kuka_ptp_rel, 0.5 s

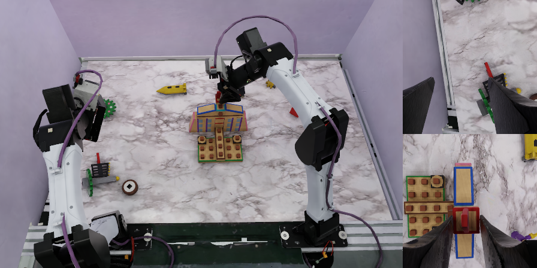R joints 25 122 125 -67 -40 -59, 401 -20 199, 2 72 -69, 100 3 7, 31. L joints 14 62 65 -48 1 30, 278 397 222, 69 17 -71, -11 -93 -34, 65. Camera -166 52 944, 50 -1 -87, -1 -100 0

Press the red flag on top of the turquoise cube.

R: PTP_REL {A1 -0.05, A2 -0.09, A3 -0.23, A4 0.10, A5 -0.23, A6 0.06}
R: GRIP(0.0)
L: GRIP(65.3)
